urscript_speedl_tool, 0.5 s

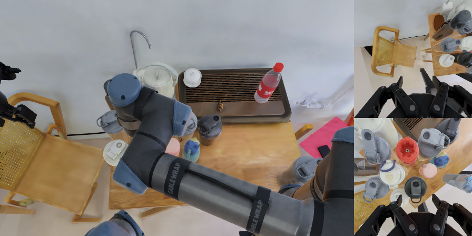R -119 764 302, 0 100 0, 79 0 -61, 87. L -458 642 301, -1 100 0, 100 1 -7, 87. Camera 997, 0 89 45, 100 0 0

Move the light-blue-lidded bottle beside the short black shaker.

speedl(in_tool([-0.010, 0.180, 0.001, 0.00, 0.00, 0.00]), a=5) # right
rq_move(0) # right
speedl(in_tool([0.000, 0.000, 0.000, 0.00, 0.00, 0.00]), a=5) # left
rq_move(0) # left
